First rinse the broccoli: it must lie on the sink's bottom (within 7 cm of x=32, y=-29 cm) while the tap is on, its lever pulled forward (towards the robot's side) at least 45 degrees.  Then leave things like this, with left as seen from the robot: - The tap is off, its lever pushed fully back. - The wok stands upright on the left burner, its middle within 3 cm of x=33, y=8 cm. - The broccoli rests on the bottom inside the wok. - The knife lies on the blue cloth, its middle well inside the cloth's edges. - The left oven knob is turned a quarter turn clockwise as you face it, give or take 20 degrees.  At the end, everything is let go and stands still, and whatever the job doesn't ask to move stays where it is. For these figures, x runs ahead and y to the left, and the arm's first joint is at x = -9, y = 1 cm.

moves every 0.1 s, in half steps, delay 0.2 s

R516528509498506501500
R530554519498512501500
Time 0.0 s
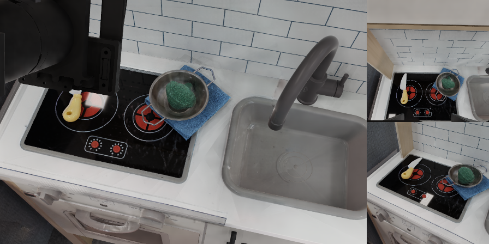C562 R472593316517568572598497480073

R551600532493520502500
R568644539488528505500
R579662543486532506500
R582656548491534503500
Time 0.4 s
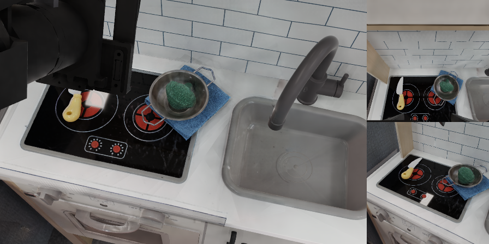C562 R477603320521568570596497474073

R577628548496532501495
R569610548500530500495
R552578535502524499500
R538558520502520499500
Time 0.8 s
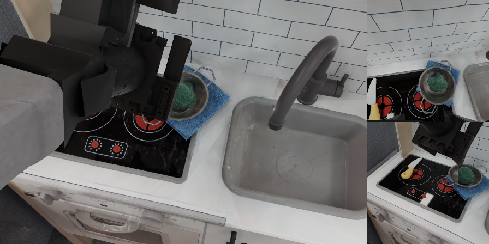C562 R487623326528574561592497462068

R523536507502514501500
R513526498500510500500
R509526492496508501500
R506530487493506502500
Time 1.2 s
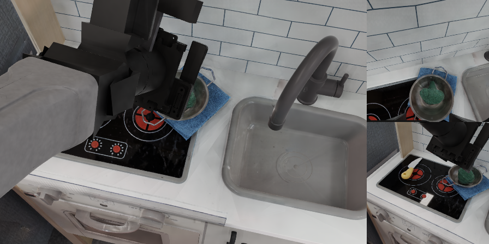C562 R492629331533572561589497455068

R505532485493506502500
R503532484493504504500
R503530484493504504500
R502522488493504502500
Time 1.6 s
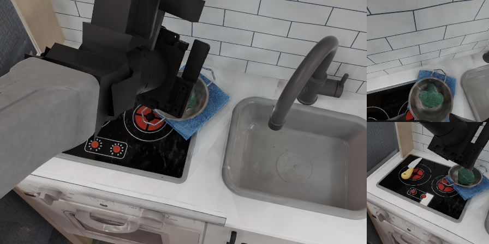C562 R493630331534571561589497454068

R500510494
R497502497
R497502497
R497502497
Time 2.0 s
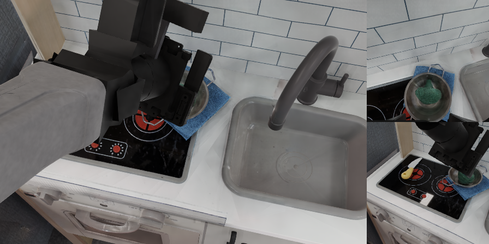C562 R493632330534573559588497452068

hold
hold
hold
hold
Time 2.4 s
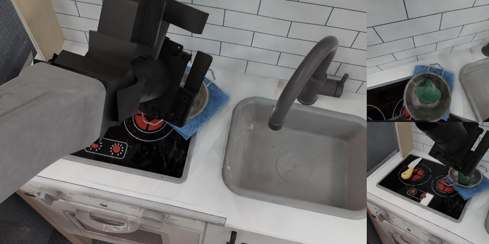C562 R493633329535573559588497452068

R511510520
R521522542
R526540554500498500491
R526540558505498497491
R523524549509498497495
R520508544514498496500
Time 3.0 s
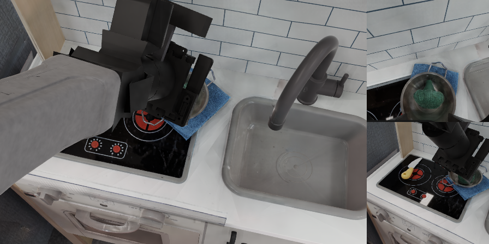C562 R494640332533577555588496452059

R518492539514498496500
R512490529511498497500
R509486526509498497500
R508488523507498498500
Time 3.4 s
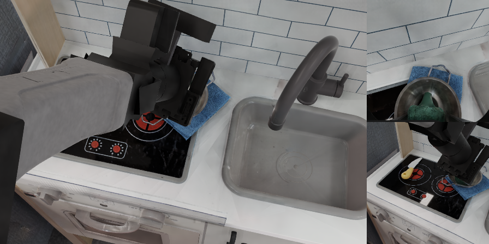C562 R496645335534576555587496452059

R508488521507498498500
R508488521507498498500
R507488519507498498500
R506488514507498498500
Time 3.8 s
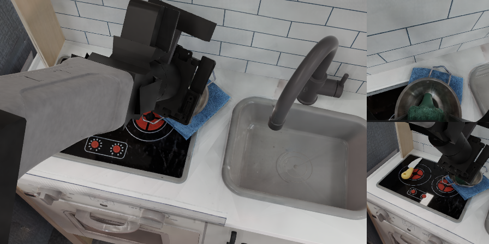C562 R496644335534575556587496452059

R503492509
R503494505
R501496502
hold
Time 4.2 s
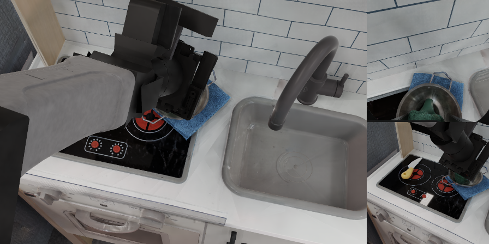C562 R497643338534573559588497452059

hold
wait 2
R500500500498500499495
R500500500500500500495
R499500498500500500489
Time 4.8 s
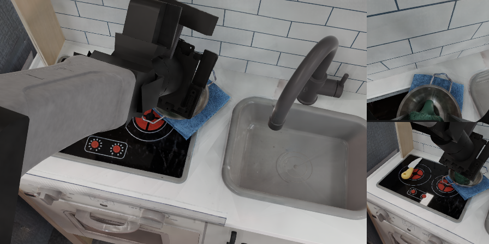C562 R497643338534573559588497452055

R499502496498500501489
R499504496498500501489
R499502496498500501489
R499502498498500501489
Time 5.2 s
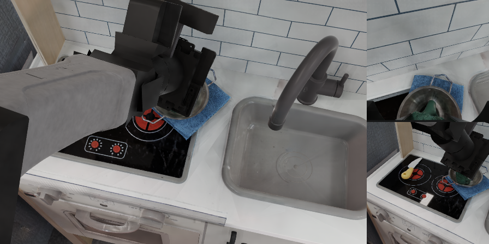C562 R497643338534573559588497452049

R497502497498500501495
R497502497498500499495
R489472482500500500495
R481442467500500500505
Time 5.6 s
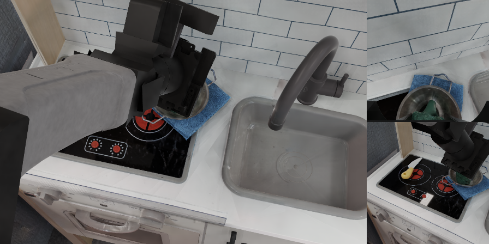C562 R497643338534573559588497452047

R501426427498504501500
R527422395497508503500
R563460367490512505500
R588504353483514509500
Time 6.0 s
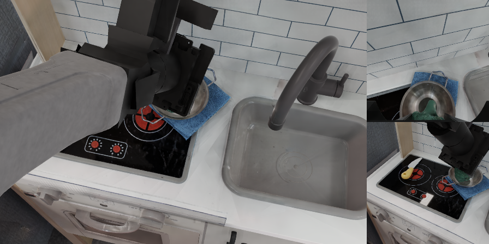C562 R497635333534573559588498452047

R597536358477512514500
R595542370478510516500
R605536402481508515500
R617536429483506514500
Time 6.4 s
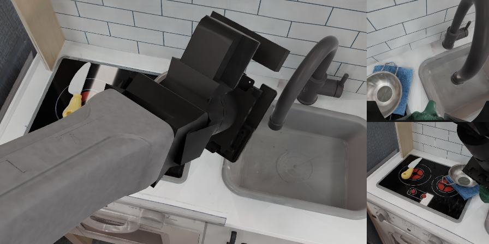C562 R518632309540578549579497439047

R633536467486504512500
R639536483486506511500
R620560519491502508500
R595582545494498507500
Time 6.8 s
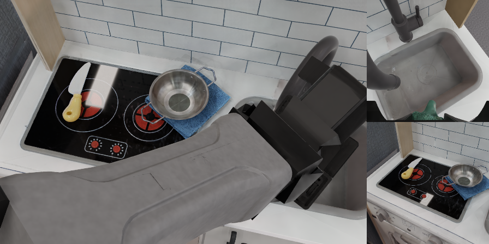C562 R542637300538584539574497433047

R552596551496496507500
R527594550496496505500
R507580538
R510566536
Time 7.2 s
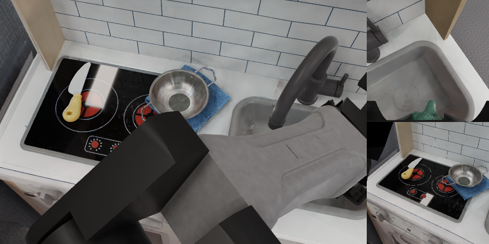C562 R555652305535587535574498432047

R512548531504498493500
R513536525507500492500
R511522518504502493500
R508512515504502495500
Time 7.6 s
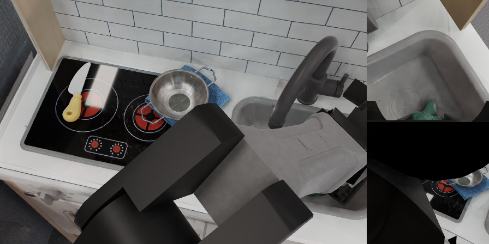C562 R555661308533588535575498434047

R501510511
R498512508
R498510508
R498512508
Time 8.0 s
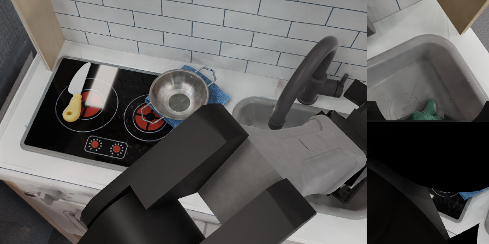C562 R557661309535587536575497434047

R496510507
R496510505
R496506501
R497508497
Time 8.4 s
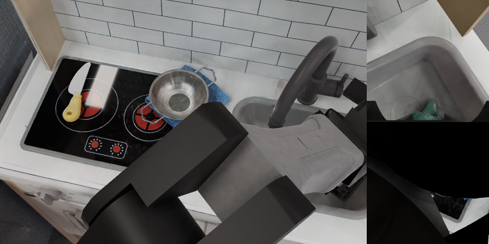C562 R557662310536586537575498433047

R495506494
R495506494
R495506494
R495506494
R495506494
R495506494
R495506494
R495506494
R495506494
R495500494
R495496494
R495496494498500501523
R495496494498500501523
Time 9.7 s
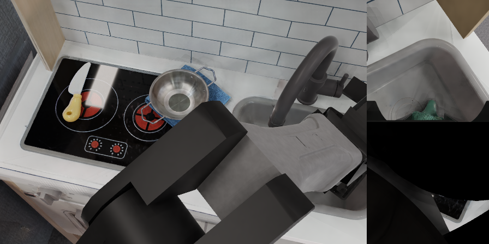C562 R557662311536585537574498433047

R495496494499500502515
R502490501
R503486503
R505486504
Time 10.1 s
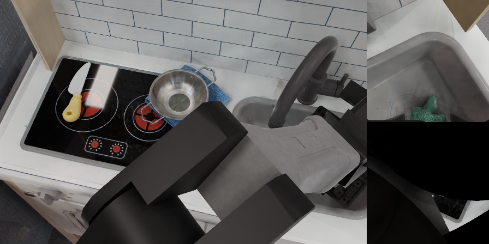C562 R555663310535587536574498433070

R507486504
R507486504
R499472498
R493460489
R483432480
R475406474
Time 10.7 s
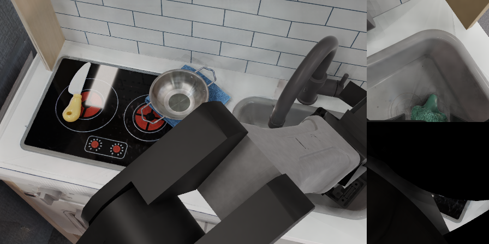C562 R555663309534587536574498433070

R489398501516484490500
R508402530528468483500
R520420552538454478500
R522436565543444475500
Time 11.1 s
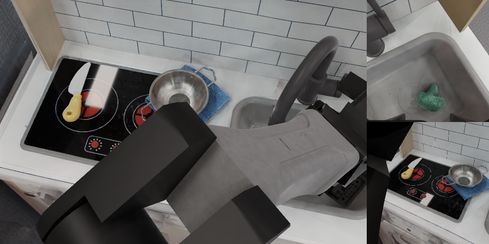C562 R552653308534585539576499435070

R526432581548438473495
R533420593552436472495
R535418598550440471489
R540420598546446472489
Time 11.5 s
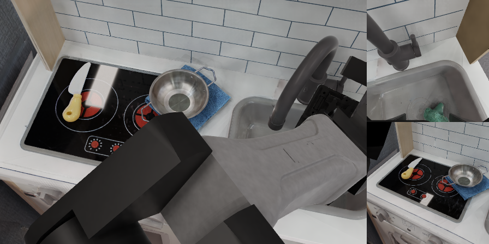C562 R554645315528574561589504454064

R526446573534458477495
R515468548524468484489
R505488526515480492489
R506494514510488495489
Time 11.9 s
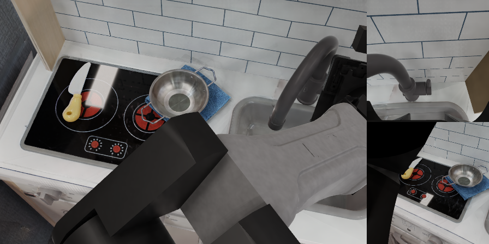C562 R559634329518556581598500478047

R510494509508492494500
R512494508506494493491
R515494507504496493500
R515494507504496493500
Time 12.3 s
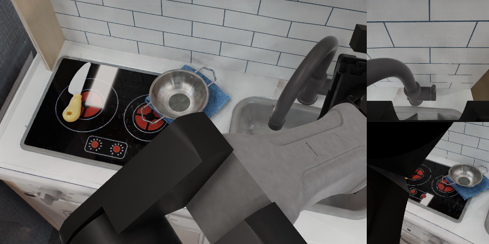C562 R558634330515554583598501482033

R511496505504498495500
R508496502
R504498501
hold
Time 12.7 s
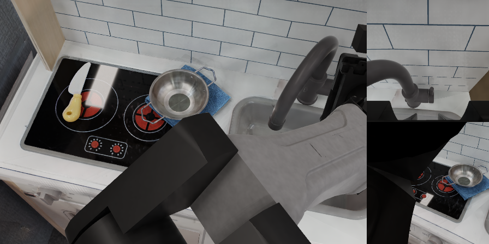C562 R560634330515552584599499483033

hold
hold
R506500516
R511502534498500499500
R513502548
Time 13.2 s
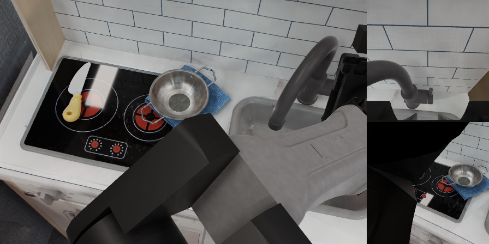C562 R561634331515551584599499483033

R508508550493502504500
R495514544491502508500
R490518534491504510500
R485522516490504512495
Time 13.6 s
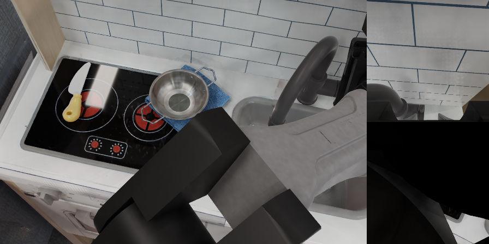C562 R566632339516549586599494485033

R486522504491506510495
R488518498493506510489
R487516496493504508500
R486514498493504508495
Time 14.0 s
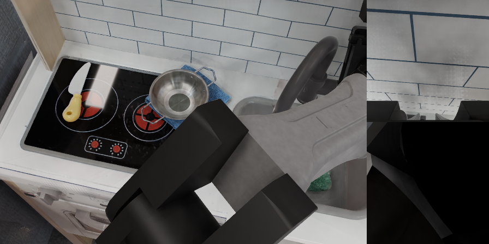C562 R566633342516550585599495485025

R492512498494504505500
R493512496494504505500
R492512498494504505500
R490510499496502505500
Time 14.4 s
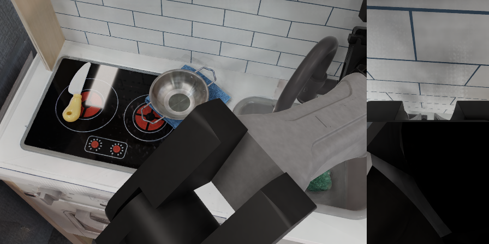C562 R565633342515551585599497484019

R492508500
R494506500
R496504499
R498504499
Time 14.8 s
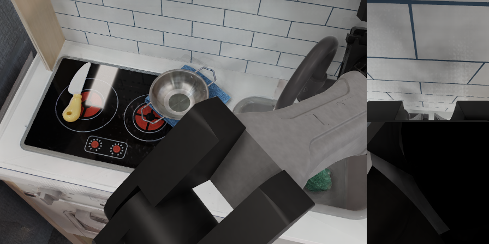C562 R564634342516553584599498483019

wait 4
R499502498500500500495
R499502498500500500495
R498502499500500500495
R502496501501500498495
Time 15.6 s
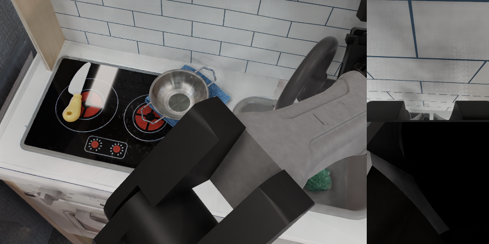C562 R564635341515553583598499483011

R504494501501500498495
R504494501501500498495
R504494501501500498495
R504494501501500498495
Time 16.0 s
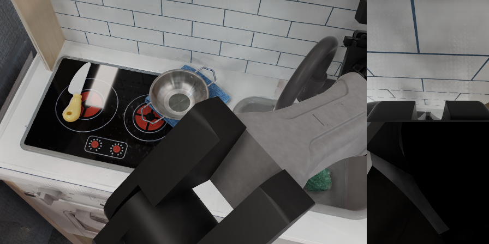C562 R563635341515553583599499483006

R502498494512500495508
R500500485523500492500
R498502480534500491500
R492506477537500494500
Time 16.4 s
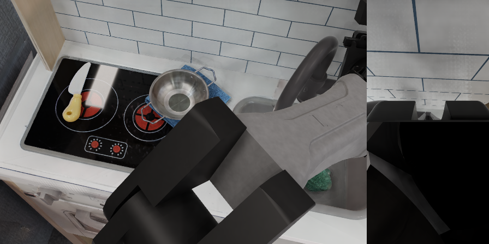C562 R563635341515551585599498483006

R490510472537500494500
R489516467537500496500
R487520467536500498500
R488522469537498501500
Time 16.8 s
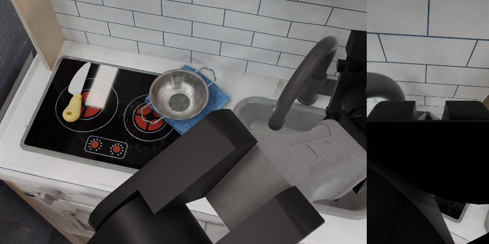C562 R563635339519532593598494482006

R489522474538496499500
R488522478541494496500
R489526476539496497500
R487530473536496498500
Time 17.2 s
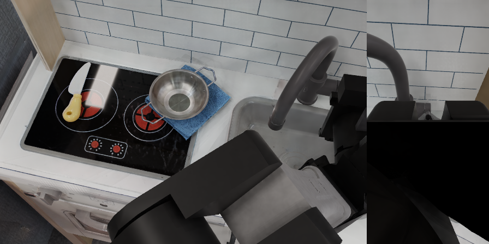C562 R562638336520513597598494481006

R486526477524496503500
R489518482513498506500
R492496493505496506520
R498482501503496505520
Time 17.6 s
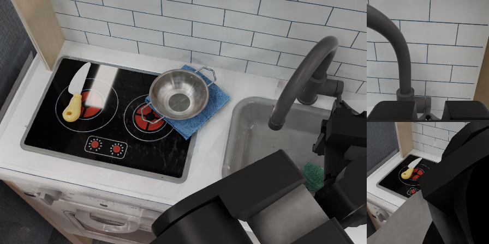C562 R562641334521496598598494479006

R498480499497496503513
R501478496493496502500
R498480480489496503506
R496474465485496500506
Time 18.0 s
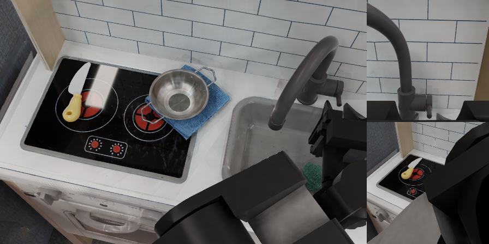C562 R561642334520496598598498480027

R497468468489498497505
R503468478493498494500
R501474490497498495500
R497478495
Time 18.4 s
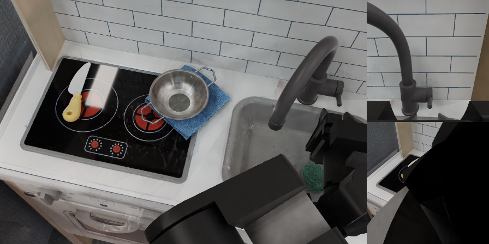C562 R561642330521503598598499479033

R497476497
R499474498501496496500
R501472498502496494500
R501478498
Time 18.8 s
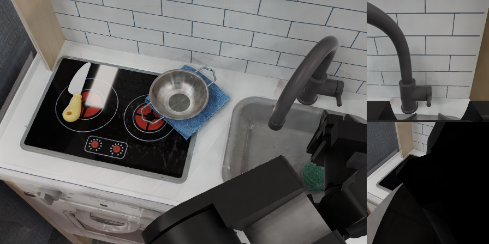C562 R560643330520505598598499480033

R503488497
R501498496
R501504498
R500504500
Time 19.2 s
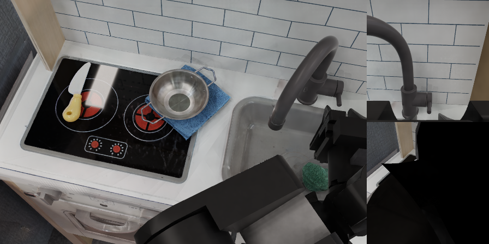C562 R561639330519503598598497482033

R500504500
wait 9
R503500509509500498500
R505498518520500498500
R508498528518500495500
R509504534513500498500
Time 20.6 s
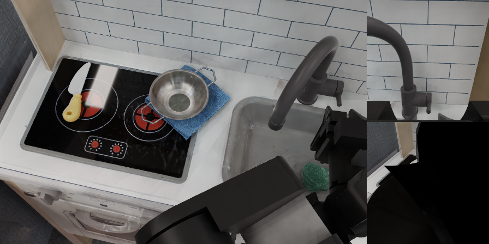C562 R561638330519500598598496481033

R504496528509500498495
R502490528507500496495
R501494519505502497495
R502502513504502499495
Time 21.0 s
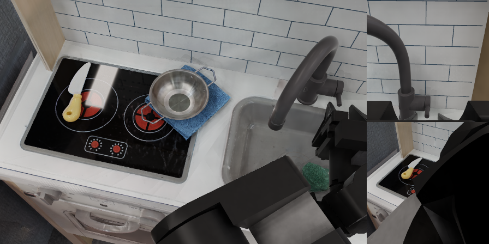C562 R562639332518497598598497482028

R503504509502502499495
R503504509
R503504509
R503504509
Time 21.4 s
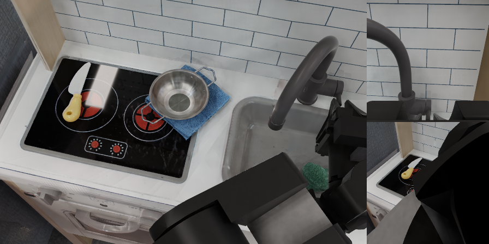C562 R562638333518496598598497482021

R502504509
R500504506
R499502504
hold
